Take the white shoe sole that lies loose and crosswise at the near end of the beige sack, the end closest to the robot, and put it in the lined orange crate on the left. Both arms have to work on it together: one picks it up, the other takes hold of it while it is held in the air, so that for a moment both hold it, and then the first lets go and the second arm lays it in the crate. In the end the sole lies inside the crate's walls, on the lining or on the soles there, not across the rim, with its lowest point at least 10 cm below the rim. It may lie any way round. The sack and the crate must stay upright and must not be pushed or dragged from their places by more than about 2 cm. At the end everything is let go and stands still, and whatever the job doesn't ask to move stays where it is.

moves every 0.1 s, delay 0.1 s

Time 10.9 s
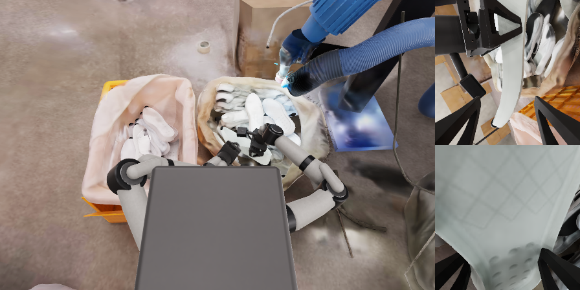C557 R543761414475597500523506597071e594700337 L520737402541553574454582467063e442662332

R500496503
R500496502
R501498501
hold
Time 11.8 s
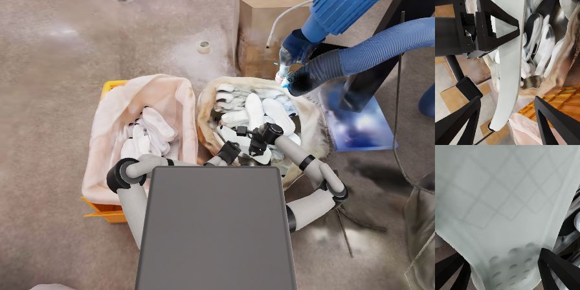C557 R543759415475597501523505597071e594700337 L520739403540553574454582466063e442664335

L508517518502499499500e502523526
L505512512e497520520
L506511510
L505510512
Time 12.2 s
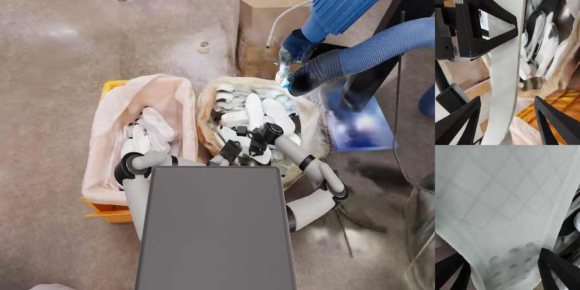C557 R543759415475597501523505597071e594700337 L523744408540552575455583467063e442670342

L507507514
L505507506e497513510
L505505506e495513509
L504506506
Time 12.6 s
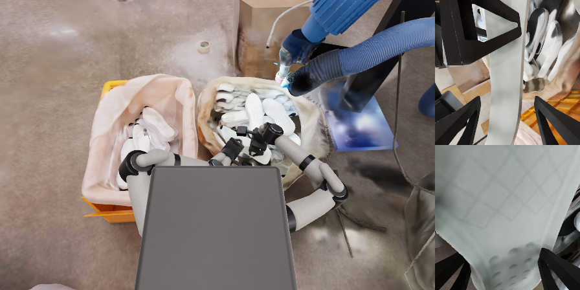C557 R543759415475597501523505597071e594700337 L525746412541551576455583468063e444674345

L502507506
L502504508
L504504506
L504504507e498511507
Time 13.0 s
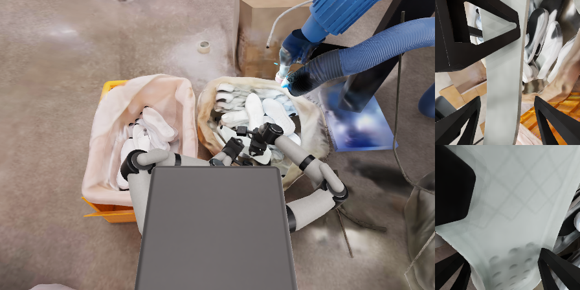C557 R543759415475597501523505597071e594700337 L525748414540552576455583467063e443677348

L504503505e496511506
L501502502500500499460
L499502500499500500460
L499500501500500500460
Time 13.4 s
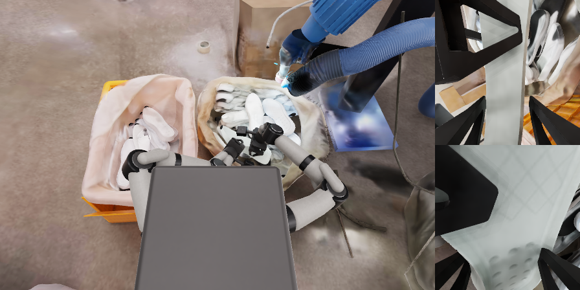C557 R543759415475597501523505597071e594700337 L527749415540552575455583467031e443679349

L500499502500500500469
L500499502500500500477
L500500500500500500477
L500500500500500500477
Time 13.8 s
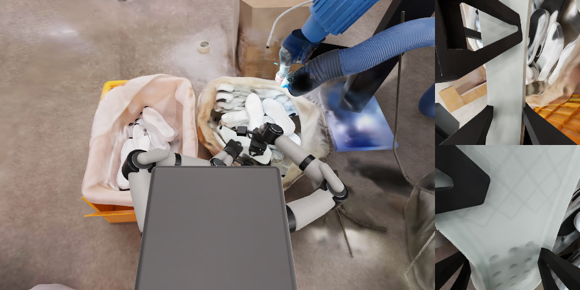C557 R543759415474597501523505597071e594700337 L527749415540552575455583467024e443679349

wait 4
R500500500500501500519
R500500500500501500519
R500500500500500500518
R499501500500500500505
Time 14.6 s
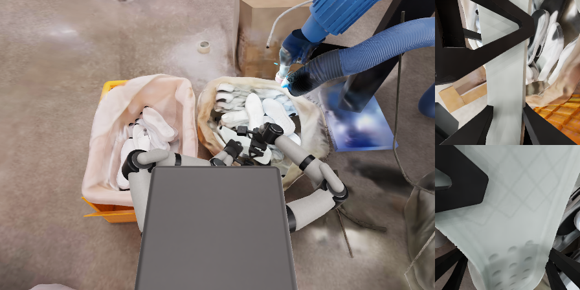C557 R543759415475597501524506597088e594700337 L527749415540552575455583467024e443679349

hold
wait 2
R502490500
R505480500
R510469496 L494496503500499499490
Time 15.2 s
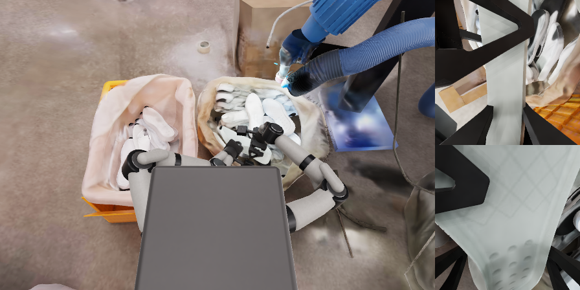C557 R542756415474597500523506597089e594698336 L527749415540552575455583467024e442679349

R514464494 L487492505500497499490
R515465492 L483489507499496498490
R515465485 L472480511498493496490e477495487
R518465477 L462470515498491495490e471491480
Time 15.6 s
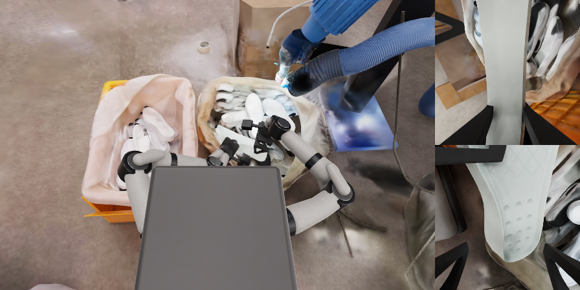C557 R548743411474597501524506597089e595691331 L520746417538553576459583462024e438678346

R515477485 L458472517499490495490
R508490495 L462478514499491496490
R500501498 L470479511498493496490
R499502498 L484484506499496498490
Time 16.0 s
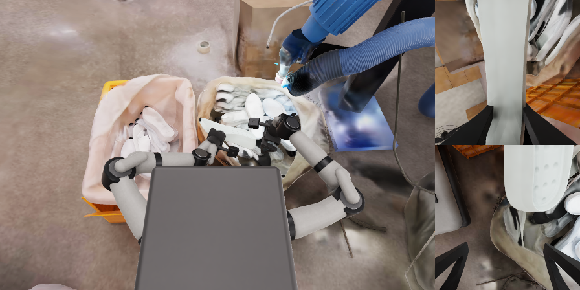C557 R552736408475597503525504597089e597687326 L505738423531553579469584456024e429676339

R499502498e497494499 L480485508500496498490
R499502498e497494498 L473486510499495497490
L466482514499493496490
R501499502 L476485511500494498490
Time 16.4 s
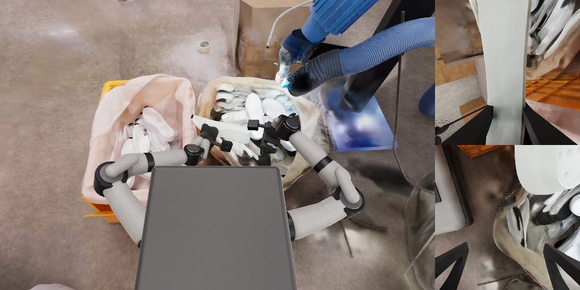C557 R552738407474597500524506597089e596686325 L496733426528554579475584452024e425674335

L477488510500495498490
L472489511499495497490
L464487515500493496490
L473490512500494498490
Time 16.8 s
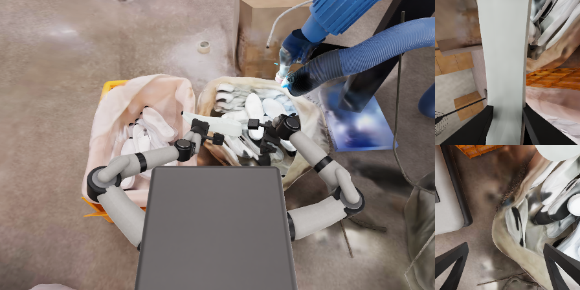C557 R552737407474597501524505597089e596686325 L485730431524553581481584450024e422674331

L478494509499495498490
L474495511499495497490
Re497495499 L465493515499494497490
Re497494499 L472496511499495498490
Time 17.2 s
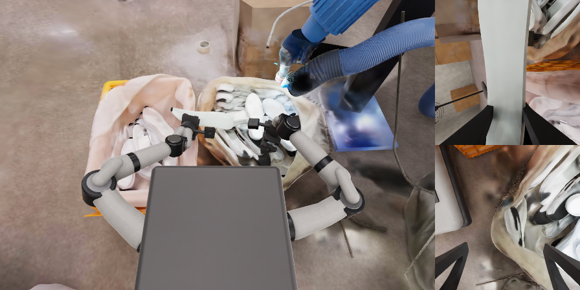C557 R552737407474597501524505597089e596685325 L475727435520554582487584448024e419674328

L476499509499496498490
R499498501 L473498511499496497490
L465498514499494497490
L473498510500495498490
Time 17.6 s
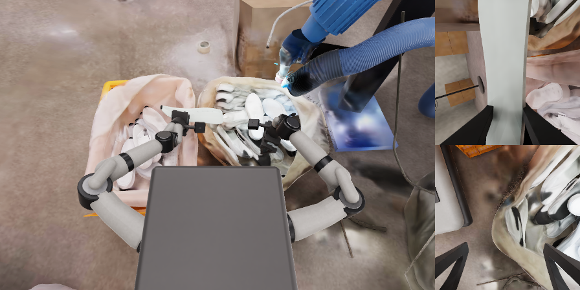C557 R552738407474597501524505597089e596684325 L464727439517555582492584446024e417675327

L476499509499496498490
L473499511499496497490
L464499514499494497490
L474500509499496498490
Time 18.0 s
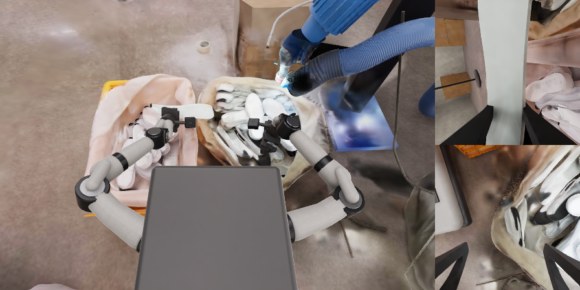C557 R552737408474597502524505597089e595684325 L453728443514555582498583445023e415676326

L477500508499496498490
L473499511500496497490
L464498515500494497490
Re497495499 L475499509499496498490
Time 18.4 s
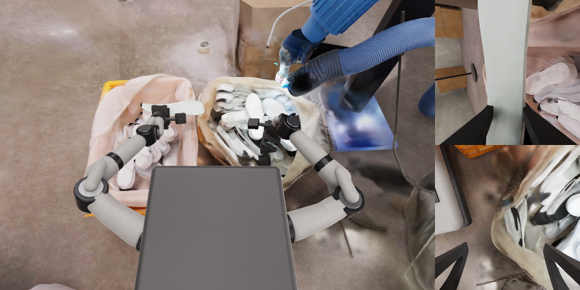C557 R552737408474597501524505597089e595684325 L443728447511556582503583444023e414678326

Re497495498 L477500508499496498490
R500498500 L475500511499496497490
L464498515499494497490
L477500508499496498490
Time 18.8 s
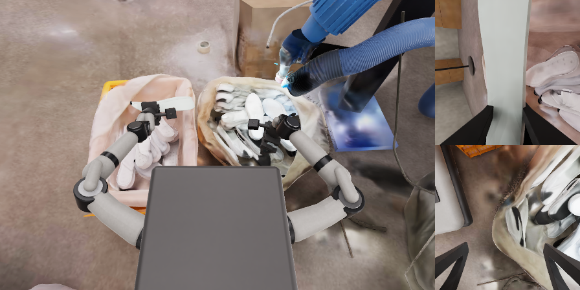C557 R552738407474597501524506597089e595683325 L431728451507557582509582443023e413680327

L480503508499497497490
L476505511499497497490
L465504515499494497490
L479505508499496498490
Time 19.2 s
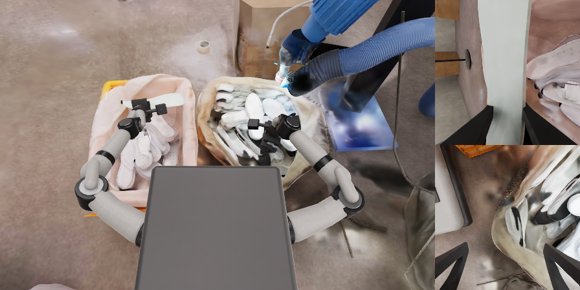C557 R552737407474597501524505597089e595683325 L420730455504558582515580442023e413682329

L483512507499497498490
L485519509499498498490
L476521512500496498490
L481530508499497499490
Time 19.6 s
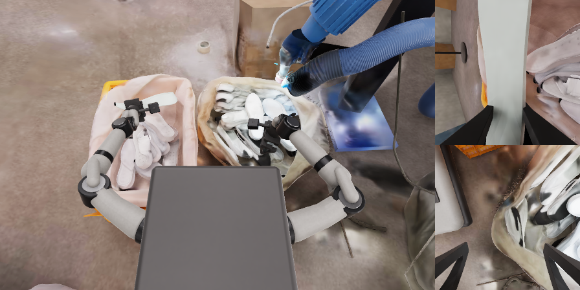C557 R552737407474597501524505597089e595683325 L412736458502559581520579442023e413687333

L489535506
L498536506501500499490
L500520505
L500520503e505508508
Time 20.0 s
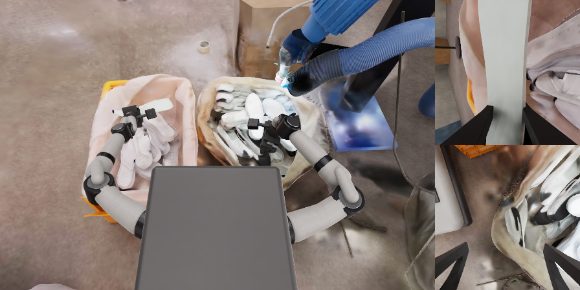C557 R552737407474597501524505597089e595683324 L408752459501561579523577440023e413693337

L501523503e505510509
Re497495499 L504535501
Re497495499 L505525501
L503528500
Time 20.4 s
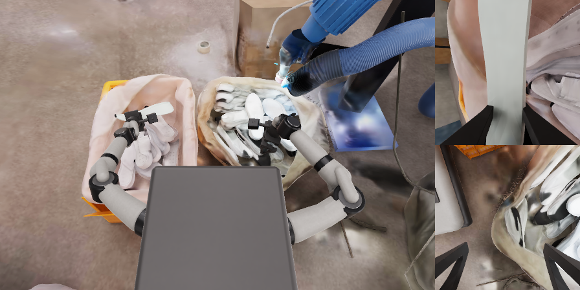C557 R552737407474597501525505597089e594682324 L408762459501560580523578441023e414697340

L501528501
R499502499 L502529501
L504525501
L504519502
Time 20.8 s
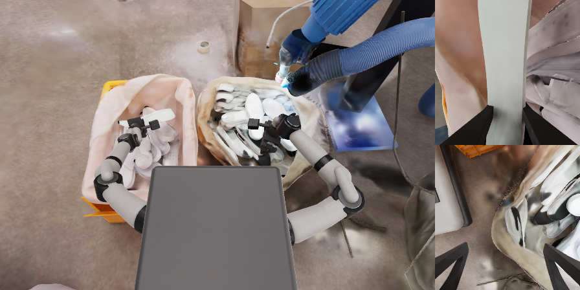C557 R552737407474597501524505597089e594682324 L408773459501561580522578441023e415703343

L503514502
L502508504
L502508503
L501506503
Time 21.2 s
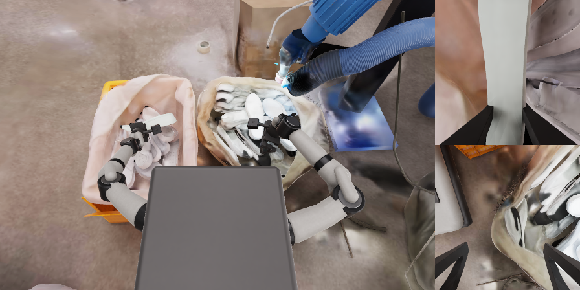C557 R551737407474597501524505597089e594682324 L409778459501560580522578441023e416707345

L502505502
L502503502
L502502503
L502501503
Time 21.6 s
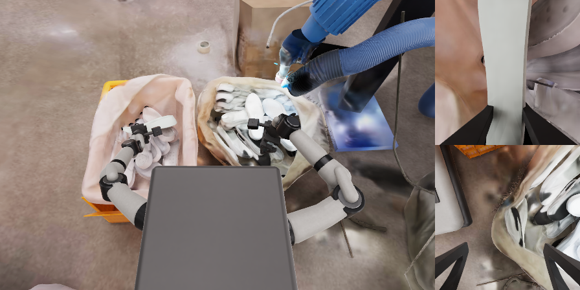C557 R551737407474597501524505597089e594682324 L409782459501561579522577441023e416709345

L502502503
L501501503
L501498503
L501497502
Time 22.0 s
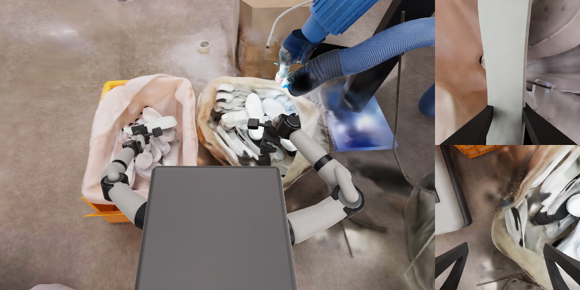C557 R551737407474597501524505597089e594682324 L409783459501561579522577441023e417710346

L501496503
L501496503
L501496503
L501497502
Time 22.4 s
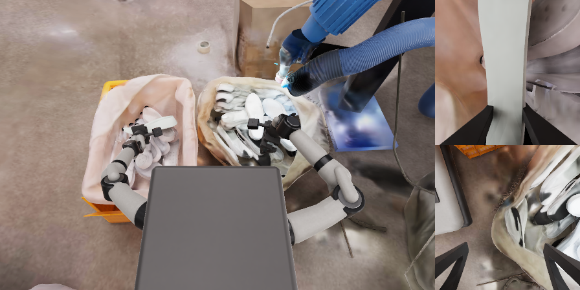C557 R551737407474597501524505597089e594682324 L409783459501560580522578441023e417710346

L501498501
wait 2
L501502500
L500505501
L500506500
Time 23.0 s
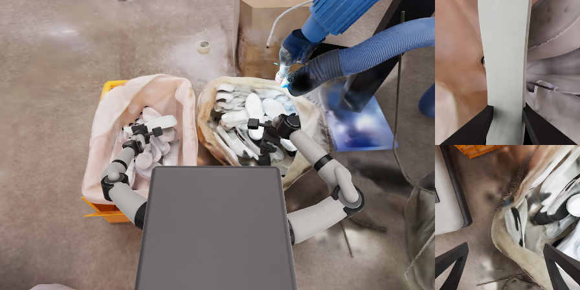C557 R551737407474597501524505597089e594682324 L409782460501559581522579442023e417710346

L500508499
L500510499
L500509499
L500509499
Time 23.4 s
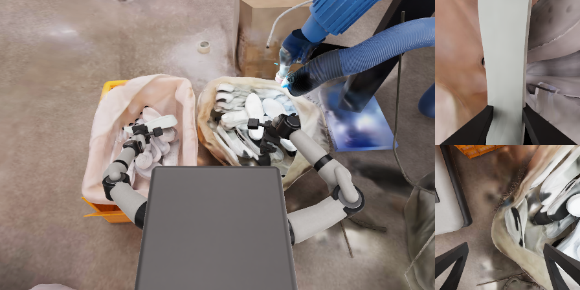C557 R551737407474597501524505597089e594682324 L409785460501559581522579442023e417712347

L500509499
L499507499
L500508498
L500509499
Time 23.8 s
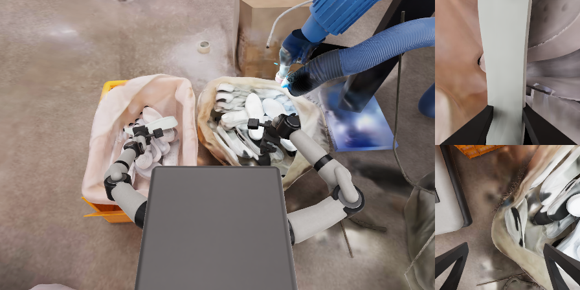C557 R551737407474597501524505597089e594682324 L409786460501559581522579443023e418713347

L500509499
L500511498
L500513497
L500513496
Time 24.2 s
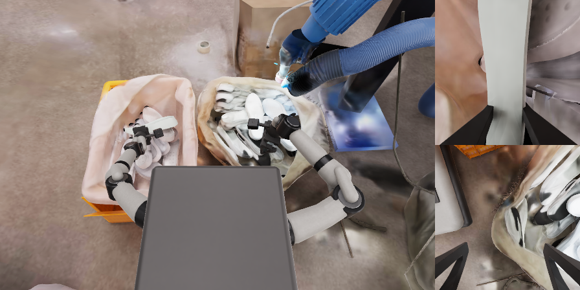C557 R551737407474597501524505597089e594682324 L409787461501557582522580444023e419714348

L500500500500500500490
L500500500
hold
L500504498
L500504498
L500503498499500500532
L500503499499500500532
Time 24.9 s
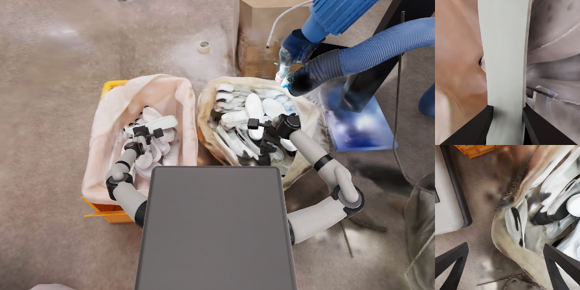C557 R551737407474597501524505597089e594682324 L409787462501557582522580444026e419715348

L500503499499500500528
L500502499500500500509
hold
hold
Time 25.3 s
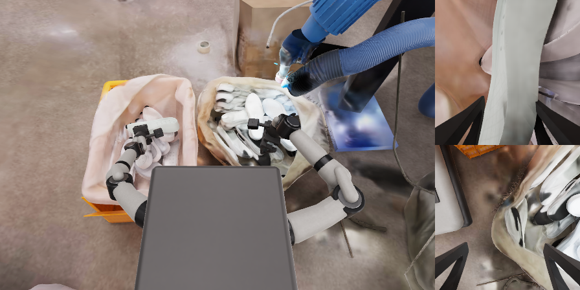C557 R551737407474597501524505597089e594682324 L409787462501557582522580444054e419715348

hold
L500499491
L500497484
L498496477
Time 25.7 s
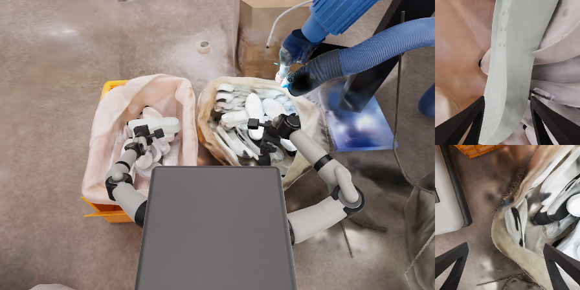C557 R551737407474597501524505597089e594682324 L412788458503558582522579443054e417713346

L491490477
L492478477
L494470476
L494453484
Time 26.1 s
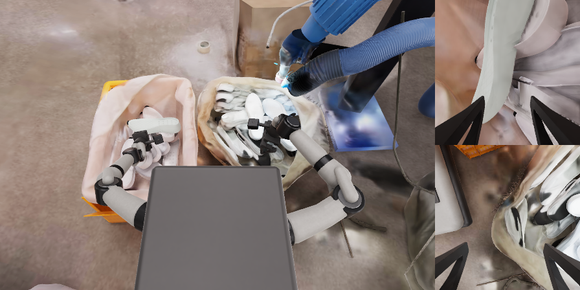C557 R551737407474597501524505597089e594682324 L411783449503558581522579443054e412705339

L493442491
L495439493
L496442492
L496449491
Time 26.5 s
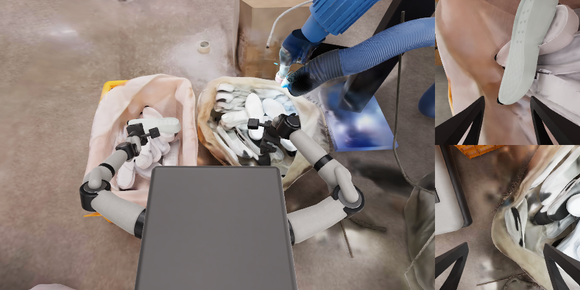C557 R551737407474597501524505597089e594682324 L411760446502556583522580444054e409692330

L496452491
L497473494
L497492496
L498505497
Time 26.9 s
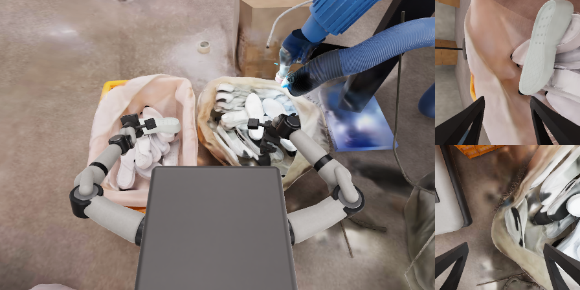C557 R551737407474597501524505597089e594682324 L410745445501555584521582446054e408685324

L499507496
L499507496
L499507496
L499504498
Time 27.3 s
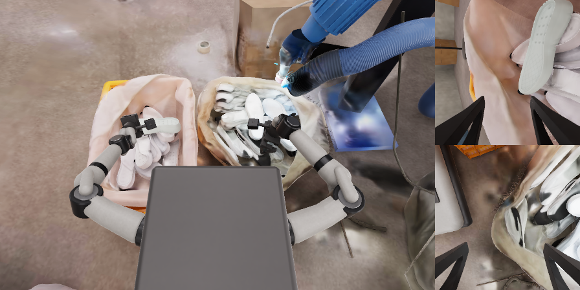C557 R551737407474597501524505597089e594682324 L410746445501556583521581445054e408685324

L499502499
L499502499
hold
hold
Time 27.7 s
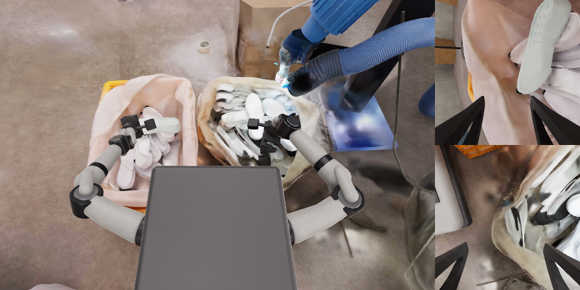C557 R551737407474597501524505597089e594682324 L410747444501556583522581445054e408685324

hold
hold
hold
hold
